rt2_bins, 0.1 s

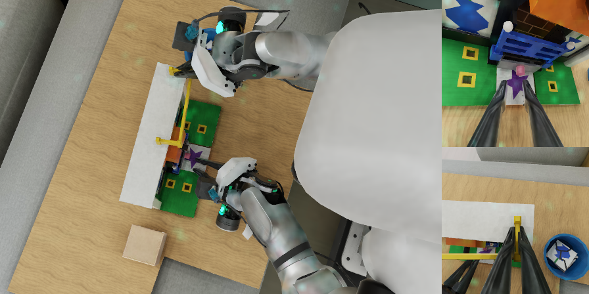R 348 -93 215, 72 21 -66, 20 -98 -9, 4. L 283 19 54, 85 -17 -50, 6 -91 41, 18. Camera 202 130 955, 6 -17 -98, -94 -34 0

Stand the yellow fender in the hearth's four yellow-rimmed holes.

0 124 129 128 133 128 132 255 126 132 130 130 126 125 148
